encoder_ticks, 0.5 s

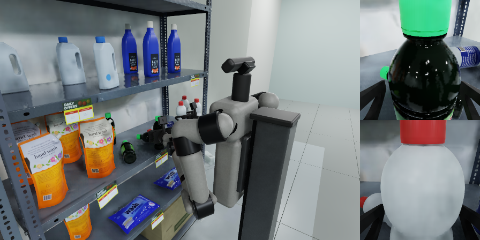R joints 27 31 20 -140 31 16 -4, 537 -278 123, 99 11 3, 11 -99 0, 88. L joints 22 12 -34 -139 -11 28 0, 504 -46 101, 89 -46 -6, -46 -89 -1, 88. Torso joints 625. Base. Camera -266 680 552, 61 -72 -34, -76 -64 0
2356,2401,2275,451,2405,2232,2003,88,2301,2190,1657,466,1927,2371,2047,88,625,0,0,2048

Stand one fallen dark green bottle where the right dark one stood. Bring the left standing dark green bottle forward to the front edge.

2398,2395,2288,433,2388,2190,2022,90,2323,2209,1653,445,1922,2350,2052,90,625,0,0,2048
